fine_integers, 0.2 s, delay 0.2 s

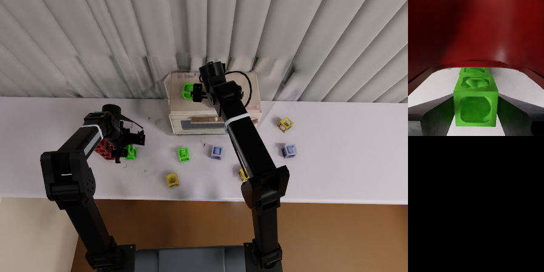R 530 -99 273, 60 -3 -80, 6 100 1, 83. L 402 271 74, 1 -1 -100, 100 3 1, 44. Camera 56 -47 960, 41 -1 -91, -1 -100 0
53005,-9904,27342,808,24954,-119,8316,40197,27066,7352,21804,22436,2,4427

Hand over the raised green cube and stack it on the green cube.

53129,-9992,27268,823,24923,-187,8366,39903,27028,7255,21838,22558,-82,2445
